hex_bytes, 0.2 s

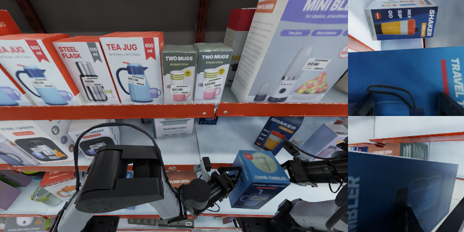R 336 432 207, -62 73 29, 78 63 9, 0. L 211 445 213, 87 -2 50, -2 -100 -2, 60. Camera 883, 0 64 77, 100 1 0

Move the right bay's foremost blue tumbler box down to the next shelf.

75EA1C84D9728148A8FFF77C6168DF7EC777817634
